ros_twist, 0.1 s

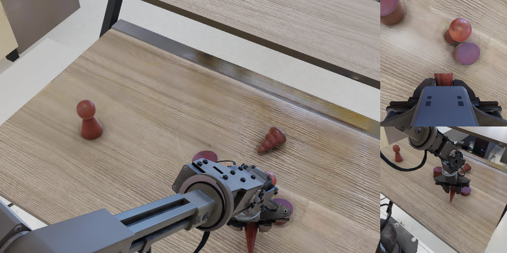R 245 -48 55, 30 -5 -95, 39 -91 17, 22. Camera -27 -108 585, 55 31 -78, 49 -87 0

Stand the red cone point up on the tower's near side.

twist: {linear: {x: 0.002, y: 0.054, z: 0.014}, angular: {x: -0.46, y: 0.35, z: 0.40}}
gripper: {position: 0.016}
